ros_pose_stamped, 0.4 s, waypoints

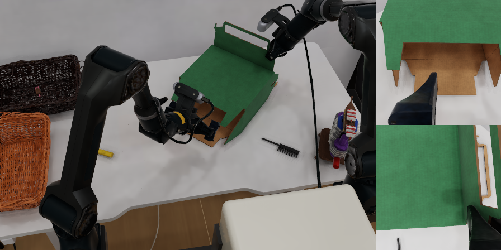R 481 -265 179, 30 30 -90, 71 -71 0, 2. L 328 -19 120, 57 -57 -59, -70 -71 0, 99. Camera -399 157 989, 63 -12 -77, -19 -98 0
right_pose: {position: {x: 0.4811, y: -0.2653, z: 0.1790}, orientation: {x: -0.901, y: -0.373, z: -0.204, w: 0.084}}
right_gripper: {position: 0.0025}
left_pose: {position: {x: 0.3281, y: -0.0186, z: 0.1202}, orientation: {x: 0.826, y: -0.339, z: 0.416, w: 0.173}}
left_gripper: {position: 0.0987}

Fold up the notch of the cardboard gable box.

right_pose: {position: {x: 0.4783, y: -0.2658, z: 0.1738}, orientation: {x: -0.902, y: -0.373, z: -0.198, w: 0.088}}
right_gripper: {position: 0.0000}
left_pose: {position: {x: 0.3528, y: -0.0478, z: 0.0952}, orientation: {x: 0.808, y: -0.336, z: 0.445, w: 0.187}}
left_gripper: {position: 0.0998}
